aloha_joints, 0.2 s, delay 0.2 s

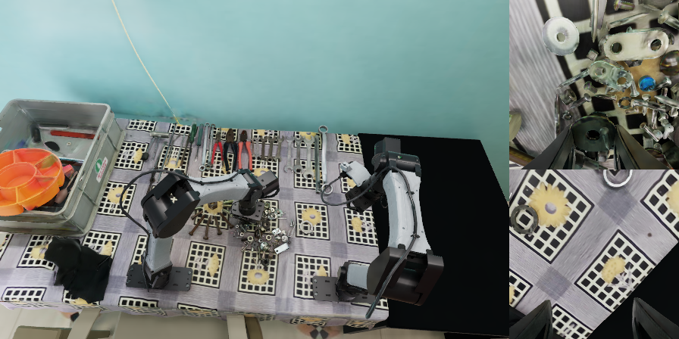R joints -8 75 71 -81 -7 -47, 224 -301 184, 12 11 -99, 63 -78 -1, 57. L joints -51 110 72 -54 0 -39, 211 30 21, -2 2 -100, -21 -98 -2, 30. Camera -179 -10 977, 53 2 -85, 6 -100 1
[-0.890, 1.922, 1.258, -0.936, -0.001, -0.680, 0.31, -0.143, 1.303, 1.239, -1.406, -0.122, -0.813, 0.58]

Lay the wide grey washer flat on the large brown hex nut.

[-0.695, 1.757, 1.247, -1.074, -0.005, -0.485, 0.27, -0.143, 1.303, 1.239, -1.406, -0.122, -0.813, 0.59]
